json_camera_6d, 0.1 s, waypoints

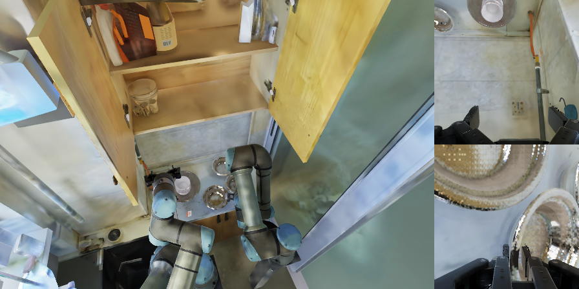R 145 341 1580, 3 4 100, 4 -100 4, 18. L -241 113 993, -25 -26 93, -95 23 -19, 88. Camera 1470, 0 -65 -76
{"right": {"position": [0.145, 0.341, 1.580], "rotation": [-0.999, -0.039, 0.033, 0.040, -0.998, 0.041], "gripper": 0.018}, "left": {"position": [-0.241, 0.113, 0.993], "rotation": [0.165, 0.937, 0.308, -0.953, 0.232, -0.195], "gripper": 0.088}}

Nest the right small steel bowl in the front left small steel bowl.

{"right": {"position": [0.145, 0.341, 1.580], "rotation": [-0.999, -0.030, 0.029, 0.031, -0.999, 0.037], "gripper": 0.000}, "left": {"position": [-0.241, 0.113, 0.993], "rotation": [0.165, 0.937, 0.309, -0.953, 0.232, -0.195], "gripper": 0.088}}
